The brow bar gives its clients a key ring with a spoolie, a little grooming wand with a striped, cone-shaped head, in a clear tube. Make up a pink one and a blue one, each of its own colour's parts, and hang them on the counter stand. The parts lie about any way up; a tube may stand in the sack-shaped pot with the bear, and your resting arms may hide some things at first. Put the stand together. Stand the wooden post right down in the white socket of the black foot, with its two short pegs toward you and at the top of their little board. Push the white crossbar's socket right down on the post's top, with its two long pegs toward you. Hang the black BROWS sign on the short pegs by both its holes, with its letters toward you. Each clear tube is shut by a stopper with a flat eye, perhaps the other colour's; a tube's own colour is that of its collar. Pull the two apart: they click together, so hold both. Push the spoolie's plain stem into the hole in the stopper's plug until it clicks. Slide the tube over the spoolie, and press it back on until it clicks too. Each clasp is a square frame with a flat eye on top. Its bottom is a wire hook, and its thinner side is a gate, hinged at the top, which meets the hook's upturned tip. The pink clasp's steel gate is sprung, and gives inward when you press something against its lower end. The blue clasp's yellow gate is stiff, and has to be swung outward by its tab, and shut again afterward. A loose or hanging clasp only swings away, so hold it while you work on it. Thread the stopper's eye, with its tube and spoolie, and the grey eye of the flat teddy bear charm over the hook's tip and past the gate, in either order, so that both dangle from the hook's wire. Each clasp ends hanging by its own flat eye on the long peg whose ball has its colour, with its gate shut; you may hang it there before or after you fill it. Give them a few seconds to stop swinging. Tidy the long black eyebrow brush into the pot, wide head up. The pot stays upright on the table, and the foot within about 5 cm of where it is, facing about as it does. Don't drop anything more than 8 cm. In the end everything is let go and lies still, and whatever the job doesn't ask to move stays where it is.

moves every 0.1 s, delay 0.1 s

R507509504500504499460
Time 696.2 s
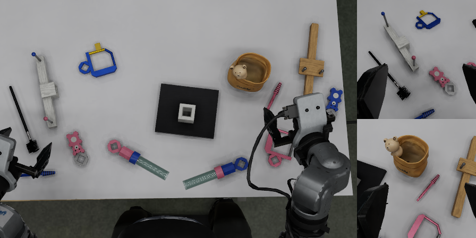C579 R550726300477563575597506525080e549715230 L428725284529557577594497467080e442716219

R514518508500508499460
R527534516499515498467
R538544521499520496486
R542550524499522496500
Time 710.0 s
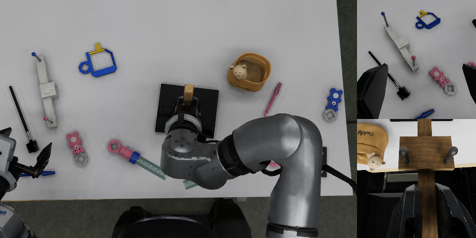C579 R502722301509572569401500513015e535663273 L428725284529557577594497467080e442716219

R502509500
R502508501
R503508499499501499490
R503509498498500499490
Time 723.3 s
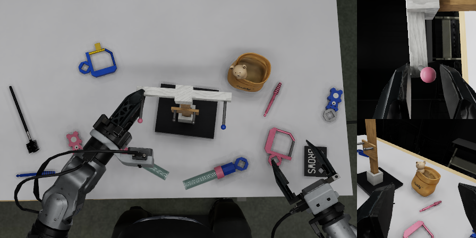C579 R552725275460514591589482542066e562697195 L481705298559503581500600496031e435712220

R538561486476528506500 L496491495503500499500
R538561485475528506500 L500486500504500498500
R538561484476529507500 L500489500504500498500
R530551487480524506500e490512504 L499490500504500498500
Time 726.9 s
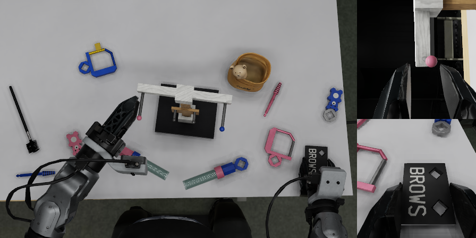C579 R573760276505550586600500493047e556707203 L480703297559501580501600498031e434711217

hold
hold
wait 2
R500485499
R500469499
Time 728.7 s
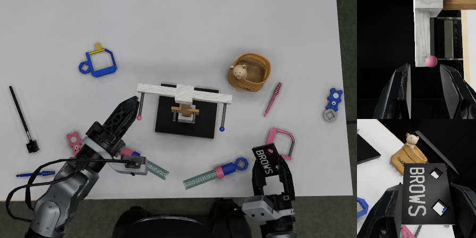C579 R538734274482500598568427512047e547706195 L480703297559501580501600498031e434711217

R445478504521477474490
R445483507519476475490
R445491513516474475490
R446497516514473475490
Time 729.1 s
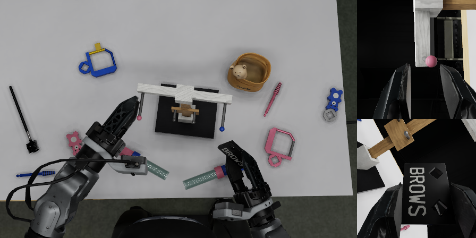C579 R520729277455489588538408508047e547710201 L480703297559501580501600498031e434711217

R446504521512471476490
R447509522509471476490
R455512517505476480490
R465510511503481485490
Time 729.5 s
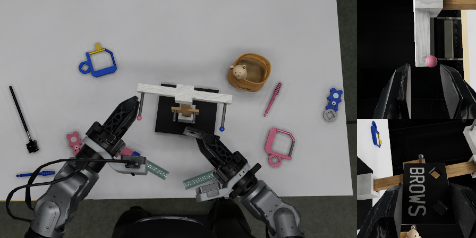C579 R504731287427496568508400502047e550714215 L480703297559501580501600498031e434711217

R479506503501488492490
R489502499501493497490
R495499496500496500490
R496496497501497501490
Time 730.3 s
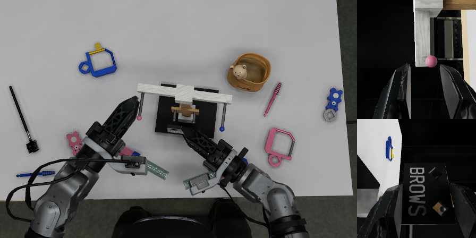C579 R499733288421501561500400502047e551714221 L480703297559501580501600498031e434711217

R499497500
R499497500
hold
hold
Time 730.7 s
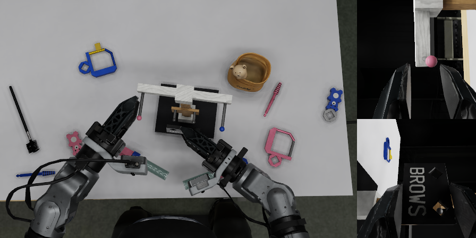C579 R498732287420500560501400501047e551714222 L480703297559501580501600498031e434711217

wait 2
R500500503502500497490
R501499506504500495490
R501500505504500495490
R502502506502500496490
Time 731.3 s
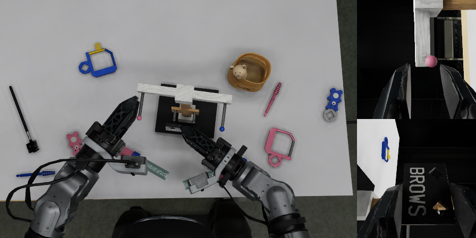C579 R498732289420501560498400499047e551714223 L480703297559501580501600498031e434711217

R502502507
R502502506
R503504506
R504503508
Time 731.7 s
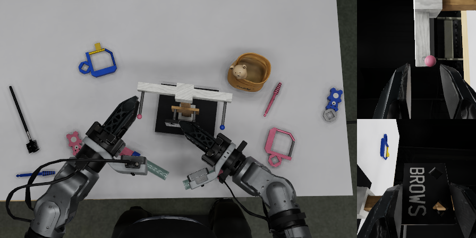C579 R498731291420501560497400497047e551714224 L480703297559501580501600498031e434711217

R504502507
R504503507
R504504508
R504504508
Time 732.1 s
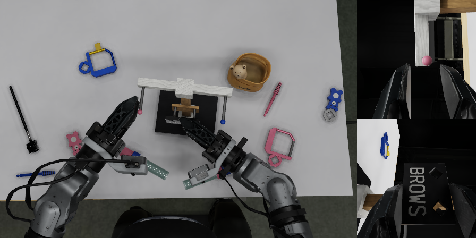C579 R498731292419501559497400497047e551714226 L480703297559501580501600498031e434711217

R500500500500500500490
R500500500
hold
hold
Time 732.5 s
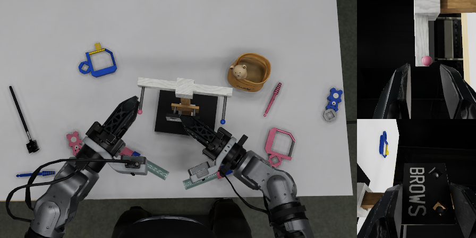C579 R498731293420501559497400497047e551714227 L480703297559501580501600498031e434711217

hold
hold
hold
hold
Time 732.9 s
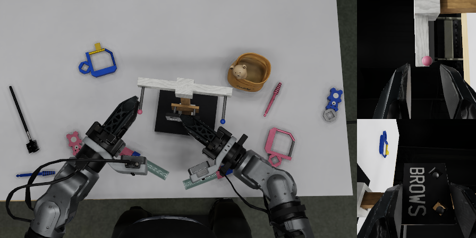C579 R498732293420501559497400497047e551714227 L480703297559501580501600498031e434711217

hold
hold
hold
hold
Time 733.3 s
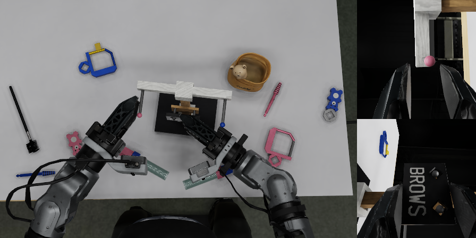C579 R498732293420501559497400497047e551714227 L480703297559501580501600498031e434711217

hold
R501501497500501499490
R502502493500502499490
R501502490
R500501490
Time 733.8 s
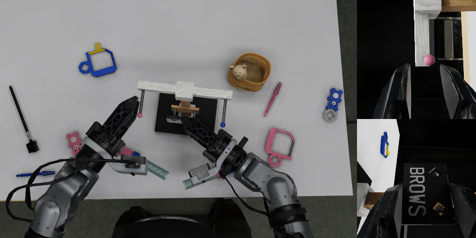C579 R499732291420501560497400498047e551714225 L480703297559501580501600498031e434711217

R498500492
R498501492
R498501491
R498502490
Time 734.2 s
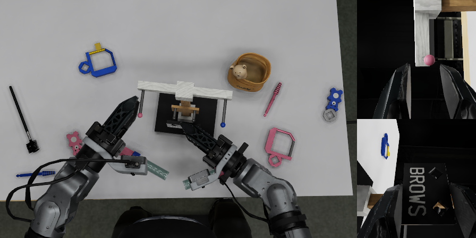C579 R499732289420501560497400498047e551714223 L480703297559501580501600498031e434711217

R498501493
R499501497
R499501498
R499501498
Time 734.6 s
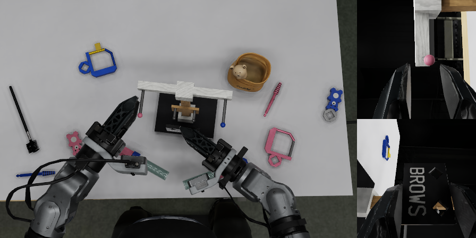C579 R498732288420501560497400497047e551714221 L480703297559501580501600498031e434711217

R499501498
R499501498
hold
hold
hold
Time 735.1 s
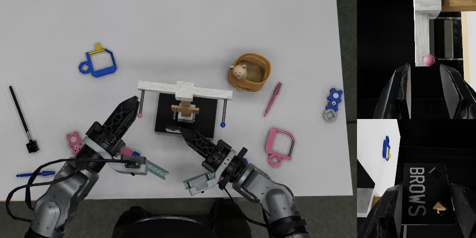C579 R498732287420501560496400497047e551714221 L480703297559501580501600498031e434711217

hold
R501500503498500500490
R501499506
R502498507497500501490
R503498509
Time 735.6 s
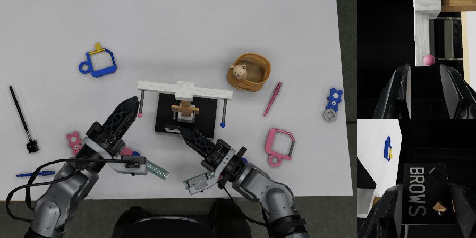C579 R498732288420503560496400499047e551714222 L480703297559501580501600498031e434711217

R503500510
R503500509
R504500509
R504499509
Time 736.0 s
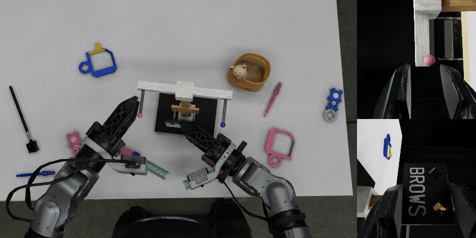C579 R498732291420503560496400500047e551714224 L480703297559501580501600498031e434711217

R504499510
R504500509
R504502510
R503503508
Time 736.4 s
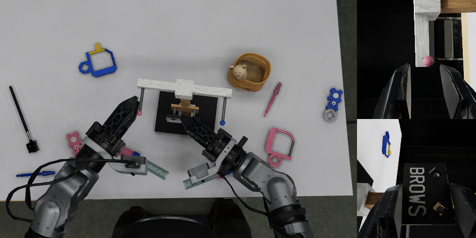C579 R499732293420503560497400500047e551714226 L480703297559501580501600498031e434711217

R503503506
R502500503
R501499502
R501499502
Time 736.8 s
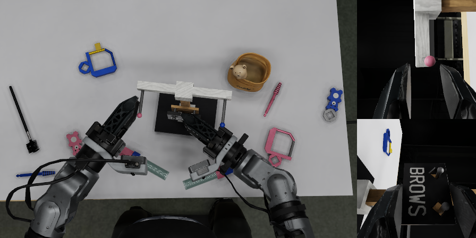C579 R499733294421503561496400501047e551714228 L480703297559501580501600498031e434711217

R501499502
R501499502
R502500501
hold
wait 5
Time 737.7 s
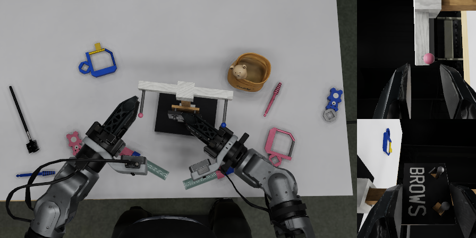C579 R499733294420503561496400500047e551714228 L480703297559501580501600498031e433710217

hold
R499500500500500500514 L492503499497505501509
R499501499500500499514 L484507497493510502509
R499501499499500499513 L472514495485516503506
R498501499 L465518494480519502500
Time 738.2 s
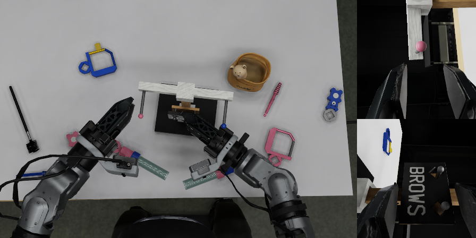C579 R499733294420504561496400501060e551714227 L476707295568511573495599490039e428704219

R506500493 L469523493474516504500
R514500487 L477527492472512506500
R520498483 L488532490469507509500
R520496483 L492536489468505511500
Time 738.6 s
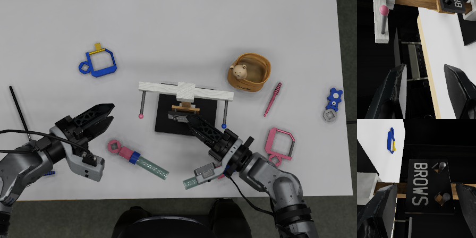C579 R505734291421505561495400502060e554713225 L467718292576542550479588457039e420693227

R512496489 L495538489468502513500
R504497495 L496539489468501514500
R500498499 L496539488468501515500
L496539488468500515500
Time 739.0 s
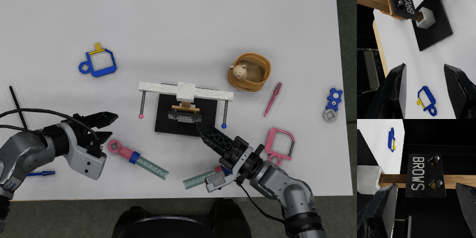C579 R507733289421505561495400501060e556712223 L467731288567569526463562430039e421692234

L496540488467500515500
L495541487467500516500
L495540487467501516500
L494540486467501516500
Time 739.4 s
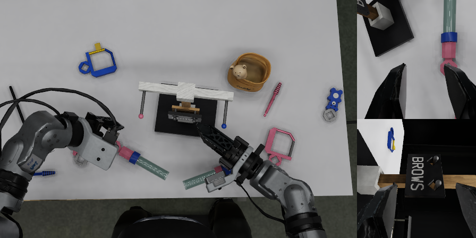C579 R507733289421504561495400501060e556712223 L468742284555583498454529416039e425695242

L494533489473500514500
L492527491479500512500
L492514496489499508500
L495506500495499504500
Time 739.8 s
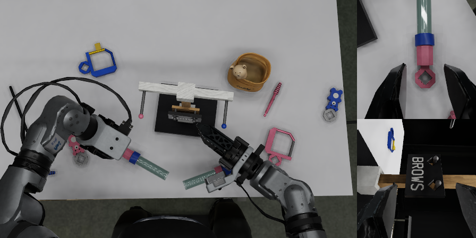C579 R507733289421504561496400501060e556712222 L467752280544586474450500413039e431699249

L496500502
L497499504
L499498505
L499498505
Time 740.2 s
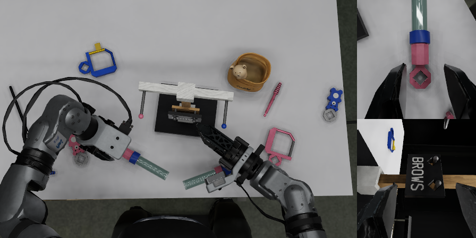C579 R507733289421504561496400501060e556712222 L466752280543586473451497413039e432699249

L500498503
L500499502
hold
hold
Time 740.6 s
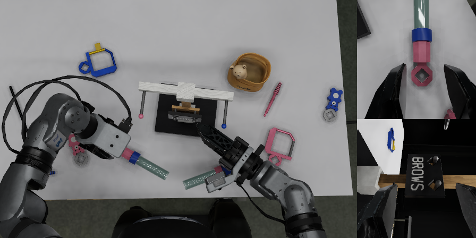C579 R507733289421504561496400501060e556712222 L466752281543586474451498413039e432699250

hold
hold
L504506499
L506511497
L507514496
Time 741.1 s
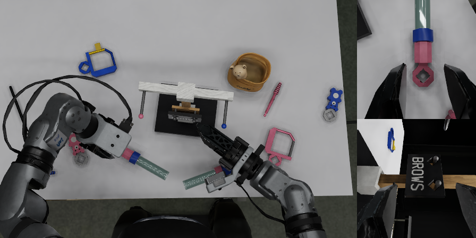C579 R507733289421504561496400501060e556712222 L467753281543586475451499413039e433700250

L505514494499501500500
L503511494
L502510495
L502509495e499498501
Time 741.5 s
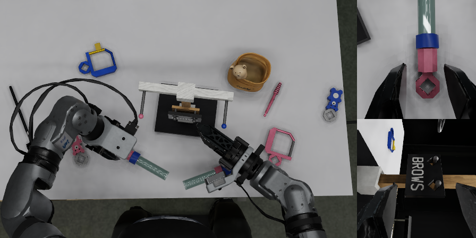C579 R507733289421504561496400501060e556712222 L469756280543586474451499413039e434701250

L503510494e499498501
L503509494
L503508495
L502505497
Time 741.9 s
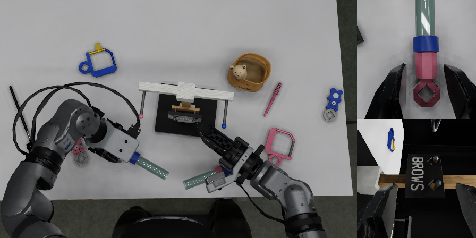C579 R507733289421504561496400501060e556712222 L470759279543586474450499413039e435701251

L501503498
L500502497500500500461
L500502498500500500461
L500502498500500500475
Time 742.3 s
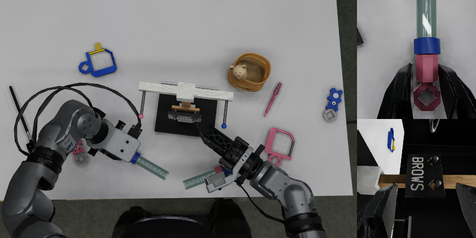C579 R507733289421504561496400501060e556712222 L470759279544586475451499413022e435701251

L499502497499500500479
L500502497499500500479
L500501497499500500479
L500501498
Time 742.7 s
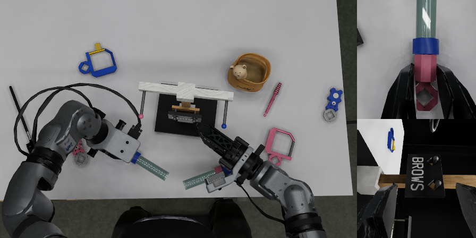C579 R507733289421504561496400501060e556712222 L470759279544586474451499413022e435701251

L500501498
L500501498
hold
R501498497495499505476 L500484499
R501497495490499509476 L500468500
R503494491482498517485 L505465502502498493490
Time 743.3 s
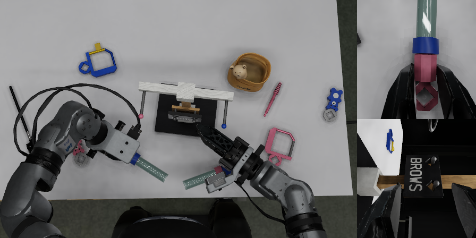C579 R507731288420503560500400505039e556712222 L469756278542587472451496413022e433700249

R505493489477498523500 L512472504504495486490
R506490488474497528500 L517474504504491477490
R506489488473497529500 L519469505505489471490
R506489487472497529500 L521465506507487467490
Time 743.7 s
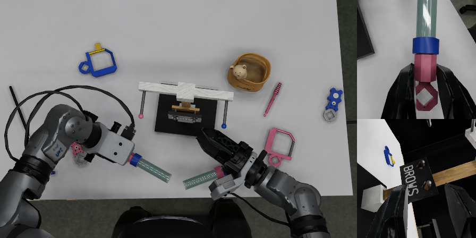C579 R509728285419496558528410533037e557711221 L473749276561576478459506409022e429699245

R505489486472497529500 L521463507508487466490
R505489486472497529500 L521462507508486465490
R505489487473497529500 L520461507508486465490
R505489487473497530500 L519462507508486465490
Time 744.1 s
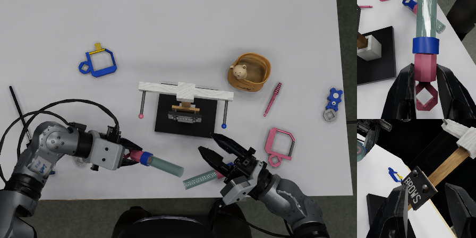C579 R510724280420487558553439559037e559710219 L480739276588547493481523405022e428702237

R505489487472497530500 L518462507508485466490
R504490486472497529500 L520464507512484469490
R504489486472496529500 L521466507515482472490
R503491486472496529500 L526470508522481479490
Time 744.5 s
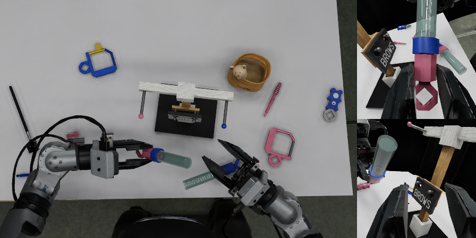C579 R513719276425478562566487574037e563706216 L489728277598507518514536408022e432709229

R503491486472496529500 L528476507526480487490
R501493488477497524500 L530484507529479496490
R501495490482497519500 L530488507529479502490
R499498493490497510500 L524492506525483505490
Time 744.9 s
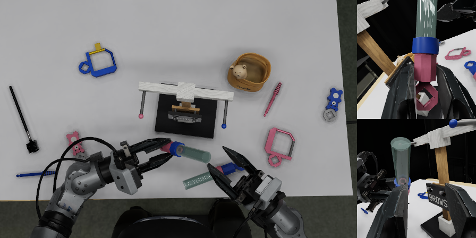C579 R515717273430474567563522574037e565704214 L498724279591493540537556426022e439714223

R498500495495498504500 L519494505520486506490
R496502495 L510496502512493504490e516506491
R497502495 L506496500506497502490
R497503496 L502496499503500500490
